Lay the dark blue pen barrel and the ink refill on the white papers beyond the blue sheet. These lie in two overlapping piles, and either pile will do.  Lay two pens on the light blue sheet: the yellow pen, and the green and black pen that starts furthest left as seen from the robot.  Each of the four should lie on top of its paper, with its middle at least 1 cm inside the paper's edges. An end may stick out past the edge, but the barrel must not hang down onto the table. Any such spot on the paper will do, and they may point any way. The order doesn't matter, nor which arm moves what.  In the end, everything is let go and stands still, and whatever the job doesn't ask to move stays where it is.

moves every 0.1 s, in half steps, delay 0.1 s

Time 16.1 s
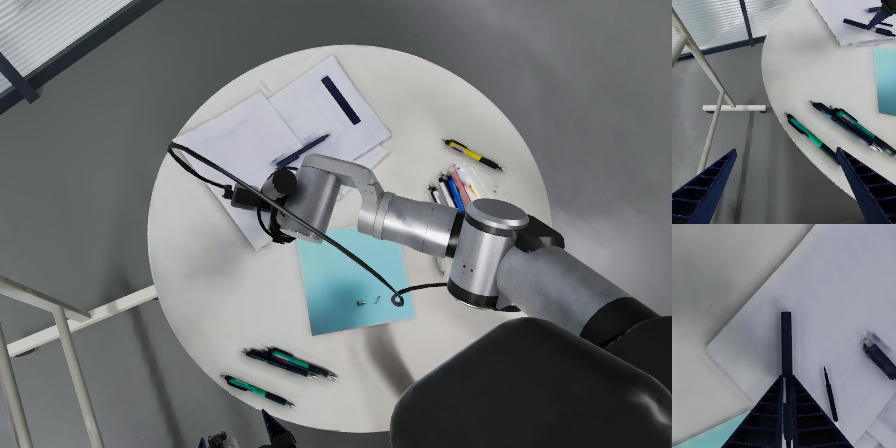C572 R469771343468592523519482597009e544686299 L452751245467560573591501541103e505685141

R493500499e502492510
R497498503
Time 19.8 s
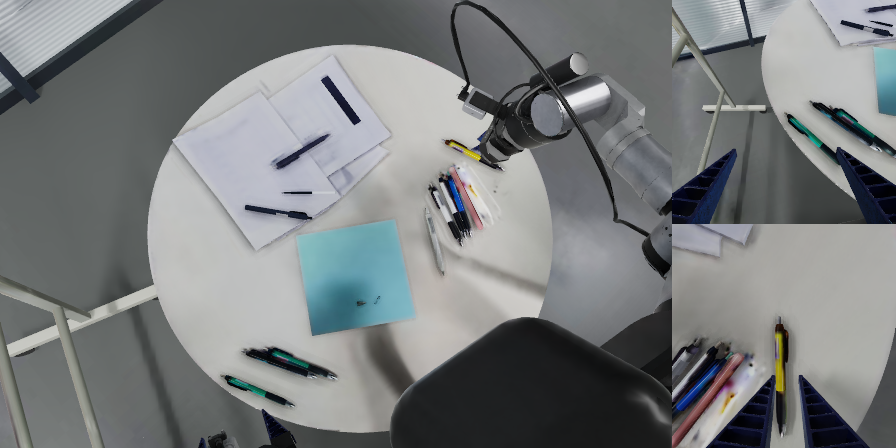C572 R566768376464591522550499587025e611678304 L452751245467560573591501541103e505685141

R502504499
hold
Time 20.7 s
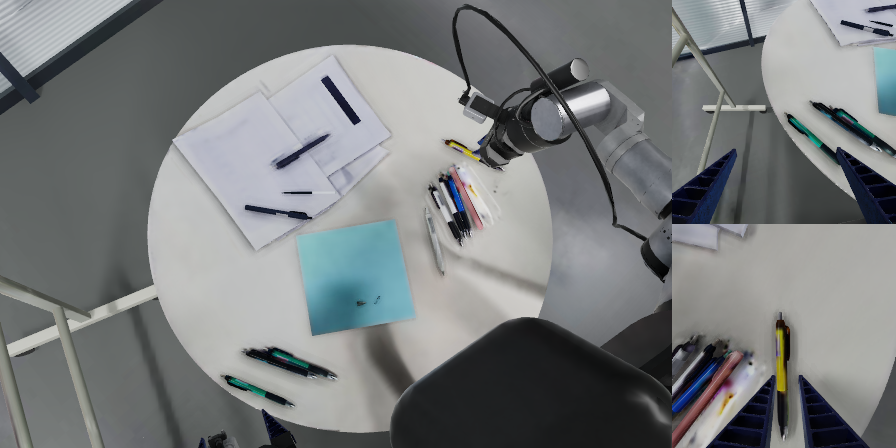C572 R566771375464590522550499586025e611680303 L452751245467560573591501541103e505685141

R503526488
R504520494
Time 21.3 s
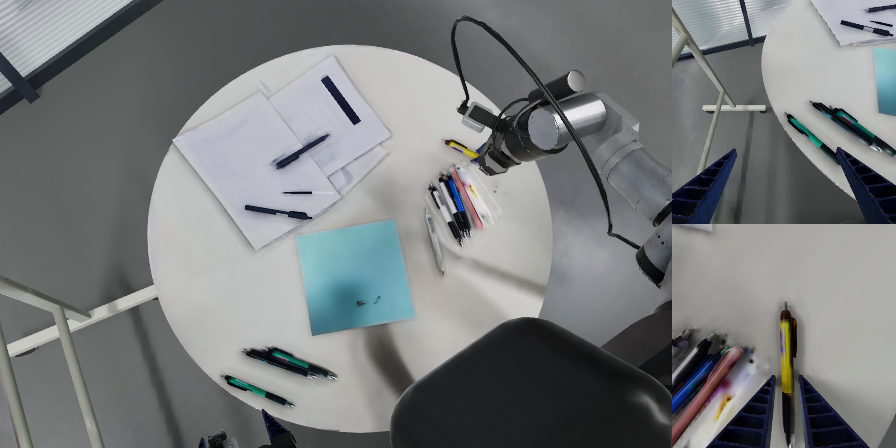C572 R566775373464591522550499587019e610682303 L452751245467560573591501541103e505685141

R500500500500500500487
R499500498500500500489
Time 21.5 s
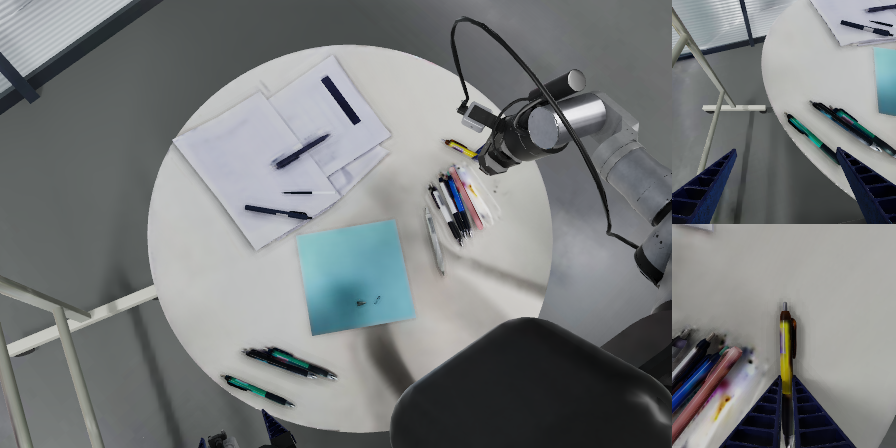C572 R566775373464591522550499587012e610682303 L452751245467560573591501541103e505685141

R502502499499500498489
R502502499499500498489
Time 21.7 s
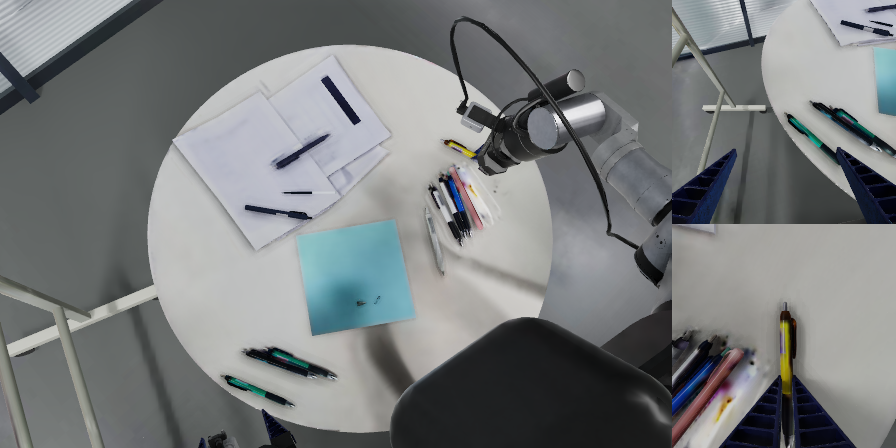C572 R566775373463590522550499587012e610682303 L452751245467560573591501541103e505685141

hold
hold
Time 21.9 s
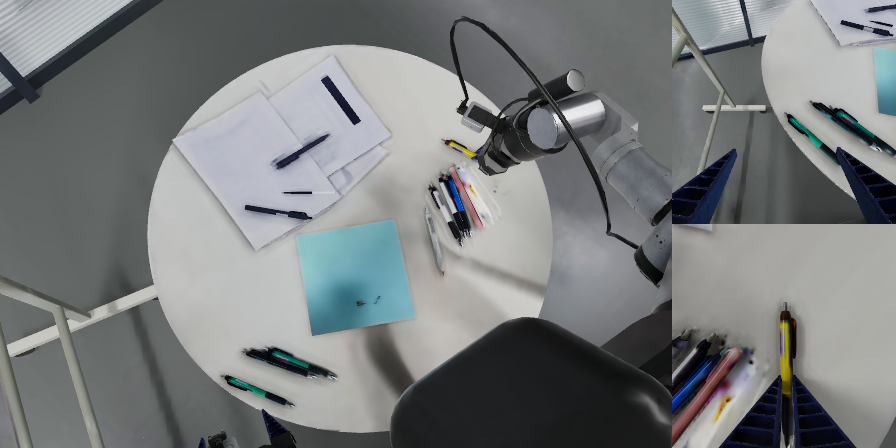C572 R566775373464591522550499587012e610682303 L452751245467560573591501541103e505685141

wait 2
R500484500
R500468500
R481450480
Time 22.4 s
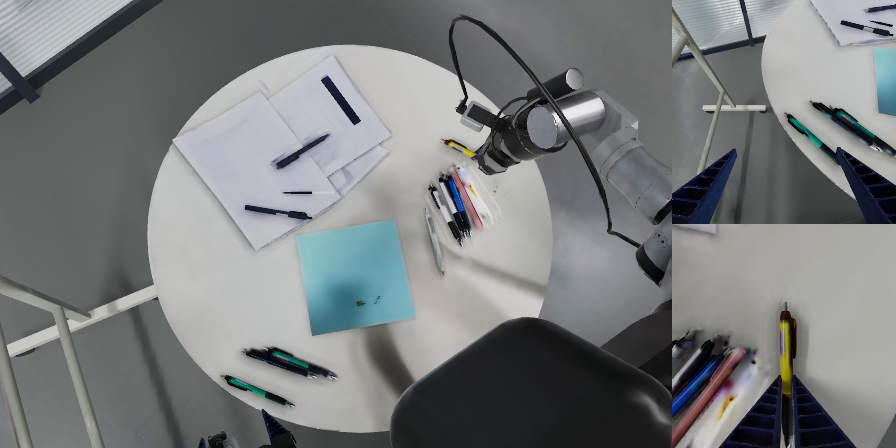C572 R566773373464591521550499587012e611681303 L452751245467560573591501541103e505685141

R458442457500502500490
R427454431501502502490
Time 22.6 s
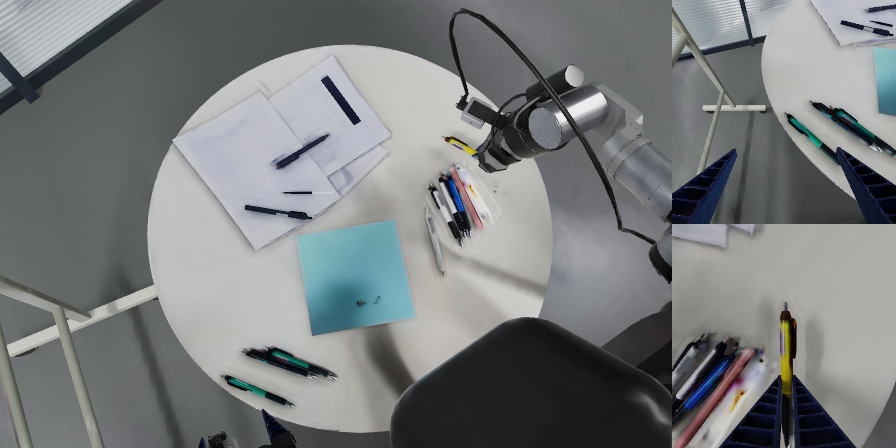C572 R563768371465591522551499586012e614678302 L452751245467560573591501541103e505685141

R411470418
R403486405498500501490
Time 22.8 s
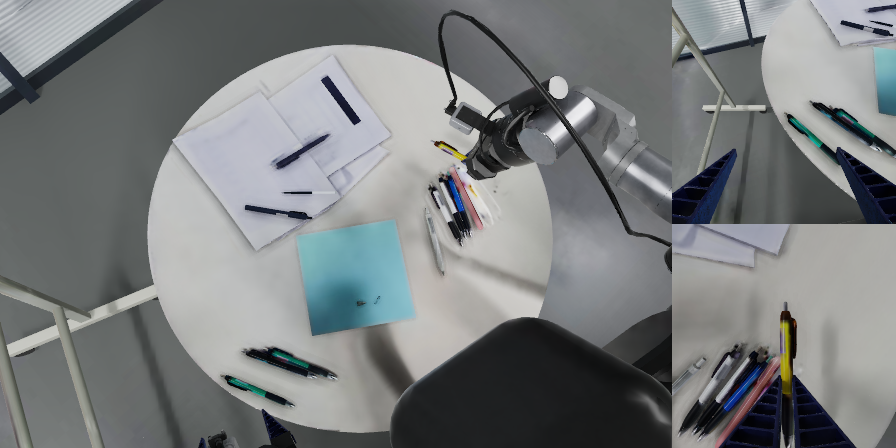C572 R556764364465591523553499585012e617677301 L452751245467560573591501541103e505685141

R401492405498502501490
R400500404500502500490
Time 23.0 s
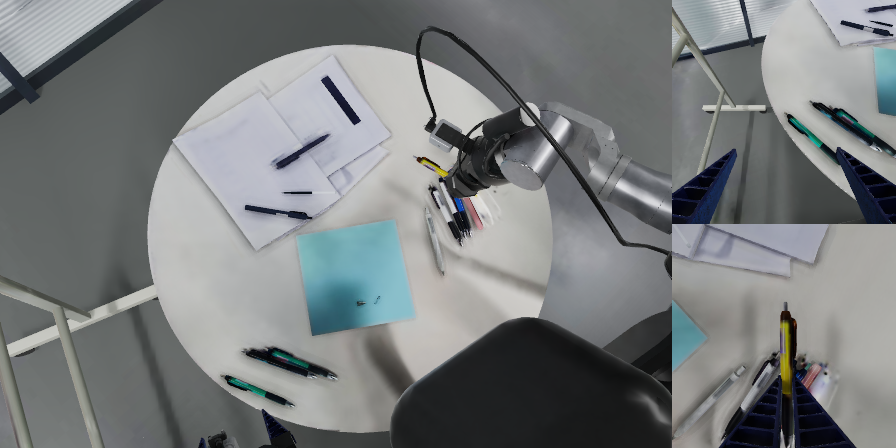C572 R547763355466591523555499584012e616679300 L452751245467560573591501541103e505685141

R397502407501502502490
R400508408
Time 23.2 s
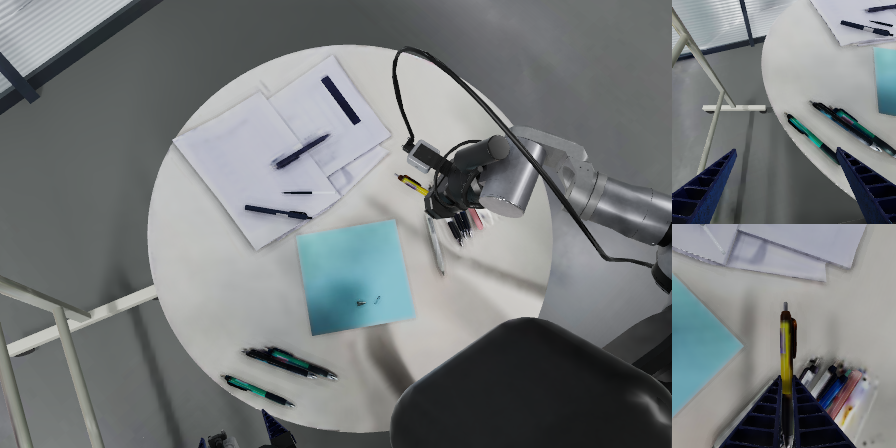C572 R537763346466591524556499583012e613683299 L452751245467560573591501541103e505685141

R403514411499502503490e438564477
R417522422e438562472
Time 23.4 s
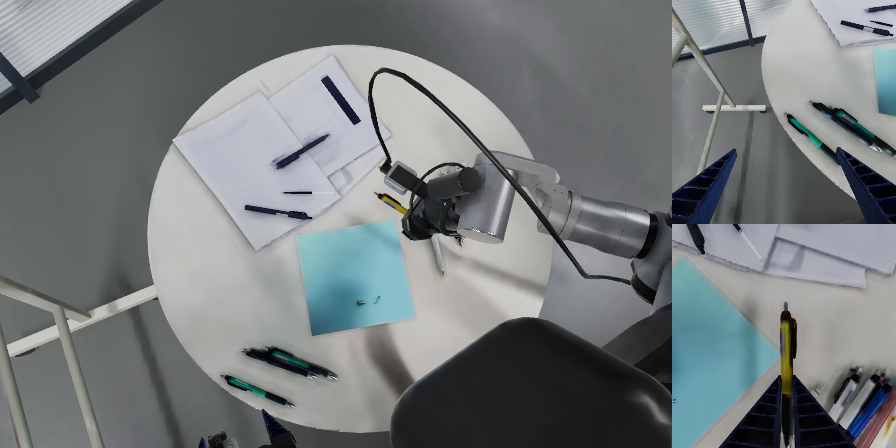C572 R527764337466591525557499582012e607689297 L452751245467560573591501541103e505685141

R426526429498502501490
R452534453
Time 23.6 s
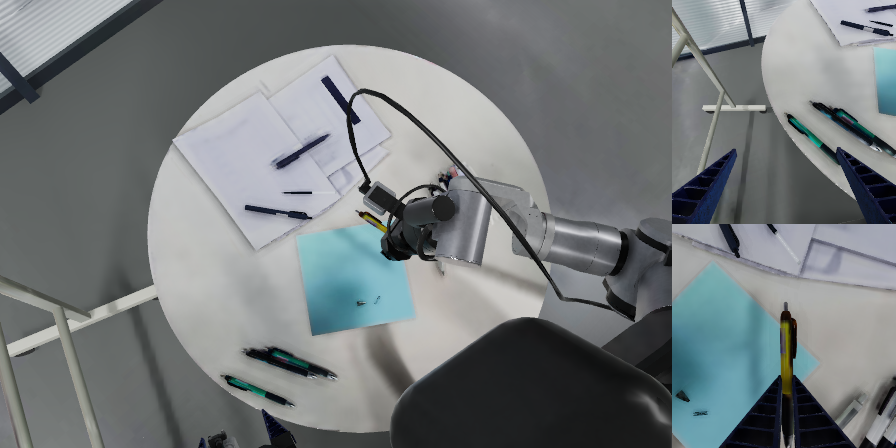C572 R519767329466591525558500581012e601695294 L452751245467560573591501541103e505685141

R464540467500502500490
R486534488
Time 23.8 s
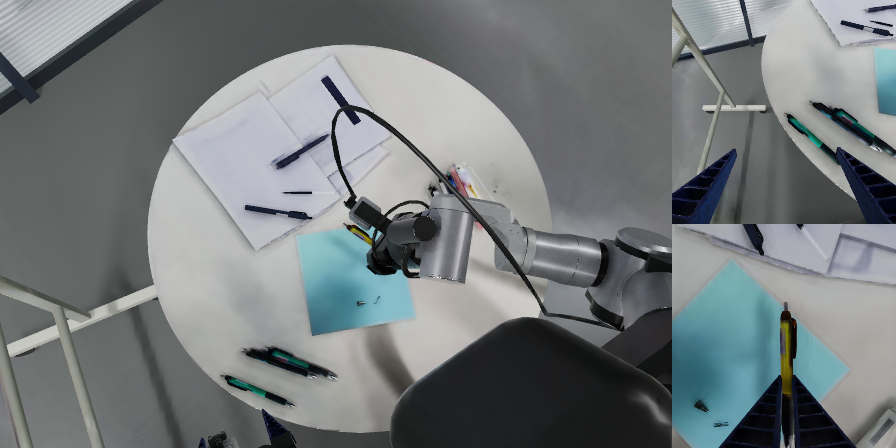C572 R514770325466591525559500581012e597698292 L452751245467560573591501541103e505685141

R494526492
R503516501
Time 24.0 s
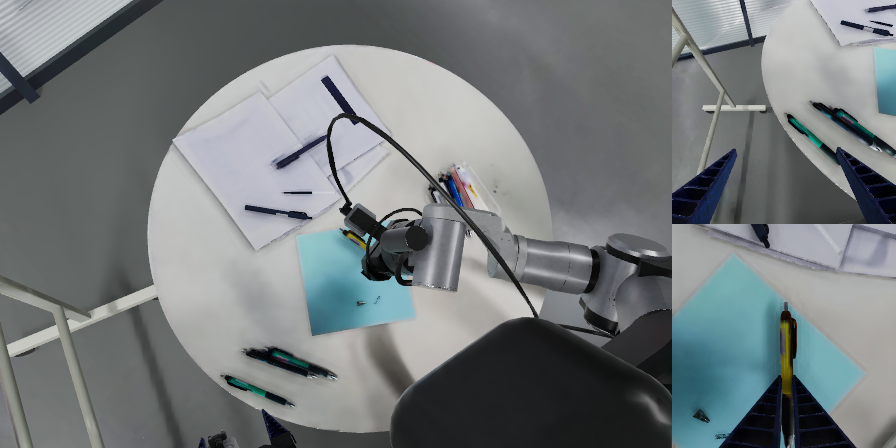C572 R513773323466591525559499581012e595700291 L452751245467560573591501541103e505685141

R503510497
R502504499
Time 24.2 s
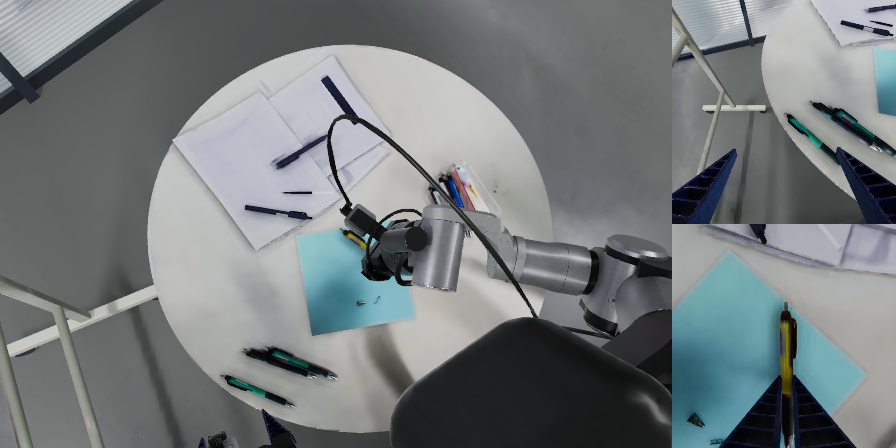C572 R513774324466591525559499581012e595700291 L452751245467560573591501541103e505685141

hold
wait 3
R499502498500500500514 L502504504494500496460
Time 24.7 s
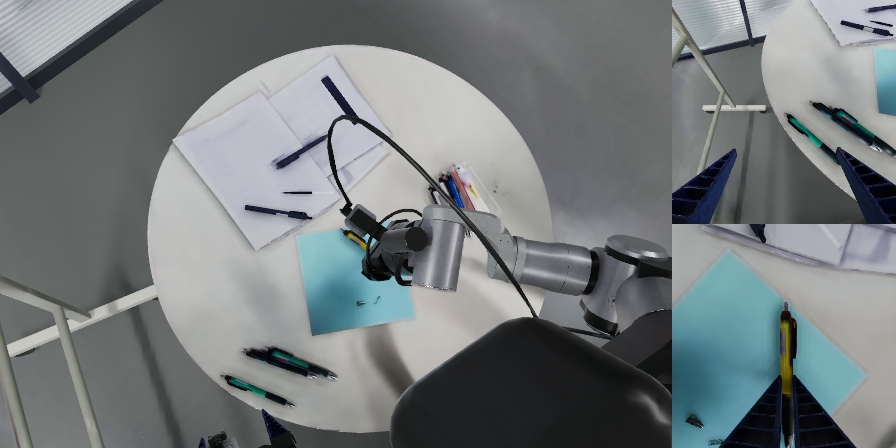C572 R513775324466591525559499581012e595700291 L452751245467560573591501541103e505685141

R499500498500500500511 L503508507488500492460
R500498500500500500508 L506510519475494482460
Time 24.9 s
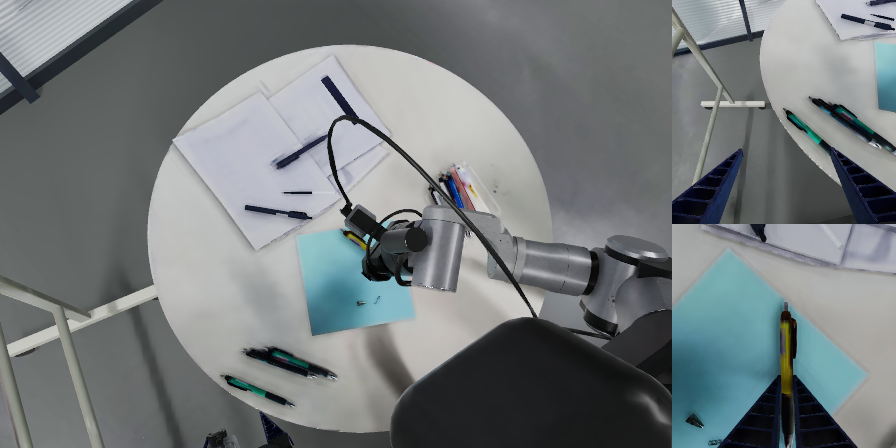C572 R513775323466591525559499581017e595700291 L453752245468563571591500541081e505686142

R500496500 L508518525463490474460
R500482500 L509514537461480469462e435608613
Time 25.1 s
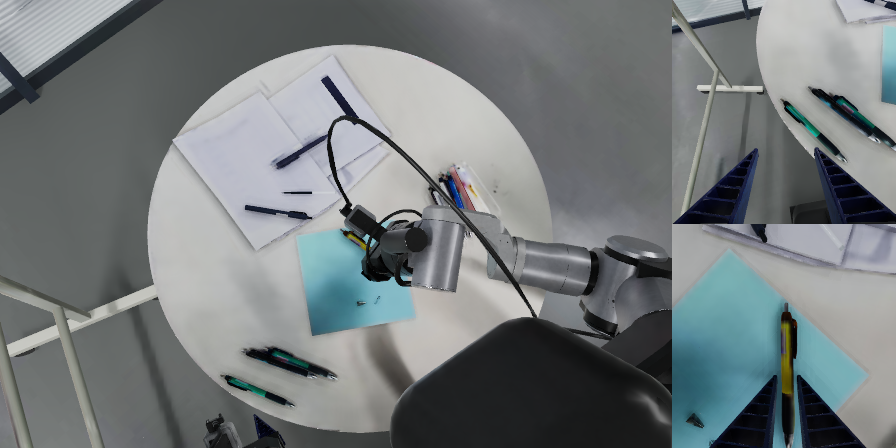C572 R513775323466591525559499581021e595700291 L454755246472574562590498543051e503693148

R501470502 L509516537457474466477e411604638
R516446513505500507500 L512518538461470465492
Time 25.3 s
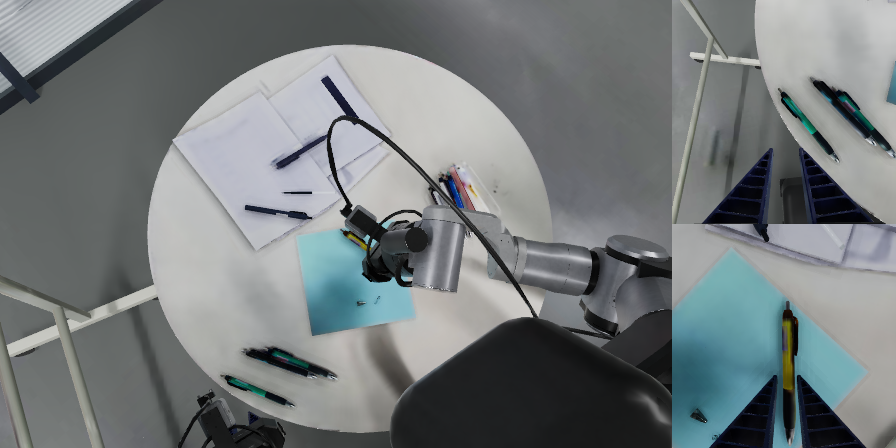C572 R513773323467591525559499581021e596700291 L455757248477585547586494552025e498703160

R534430523510500513500 L512520538465464465500
R562432532515500520500 L510524533472460464500e446528623
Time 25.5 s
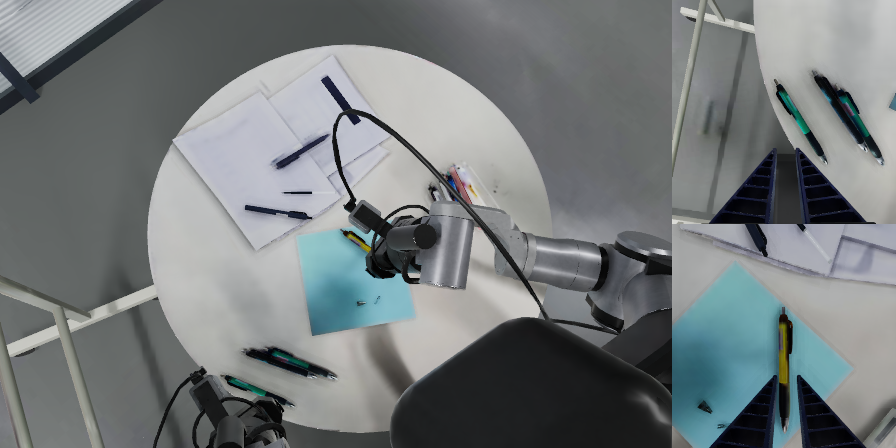C572 R515767325464589527559499581021e600698291 L457760251484593532578492562021e491711176

R575438538518500527500 L510524528475458463500e354502560
R578454536517500523500 L503522518480462469500
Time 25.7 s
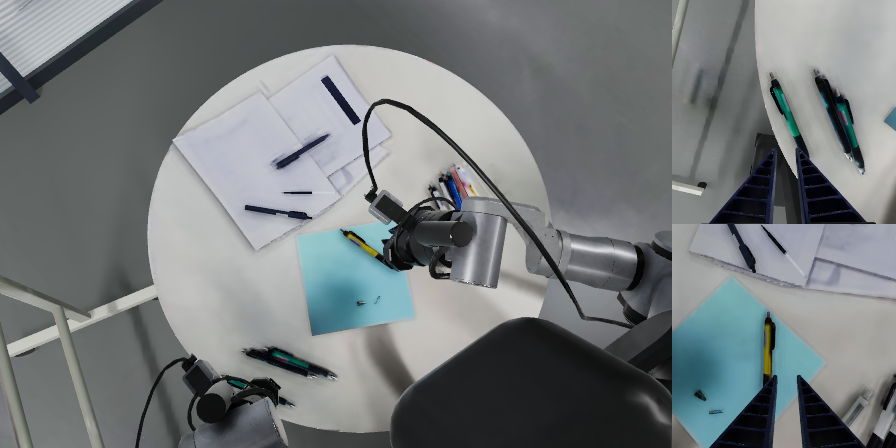C572 R521760328456584532559500581021e611693289 L459762255494597522566487574021e484713186

R570462531516500522500 L498522510482464473500e392482527
R557472526514502518500e567456454 L500520511489472479500e452490525
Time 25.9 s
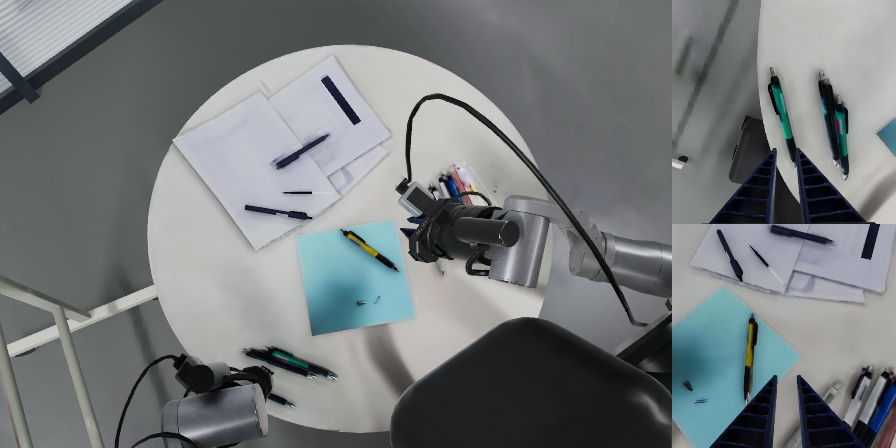C572 R528756332449578537558500581021e622687285 L459764257503599515553486584021e470712189

R550482520512502512500e550464459 L502516510493476483500
R532488514508500508500 L501514506495484489500
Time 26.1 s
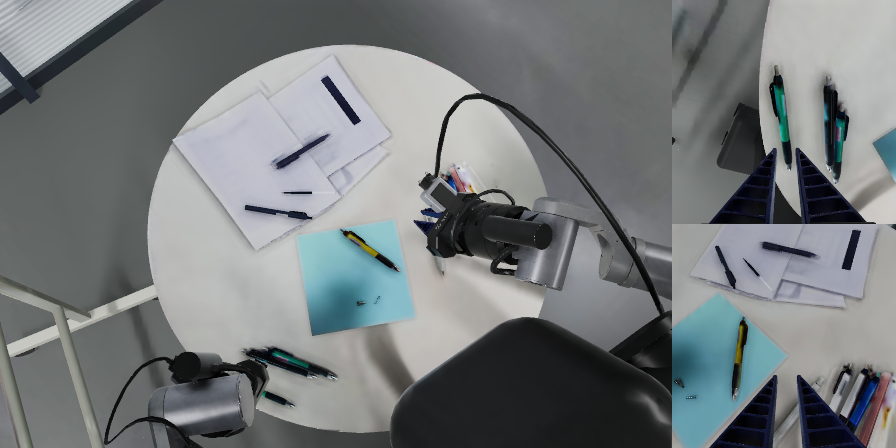C572 R534753334445573541559500581021e628682281 L460766258508599512544485589021e466711191

R523492512504500505500 L502512506497490493500e474492500
R511496506 L502508504498494496500e473492494
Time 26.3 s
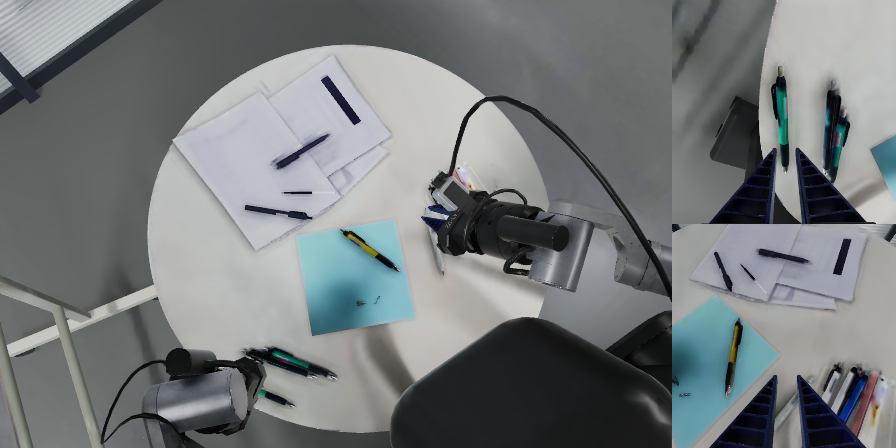C572 R536752336443570542559499581021e631680279 L460768258511599511538485591021e465711192

R505500502 L497504499
hold
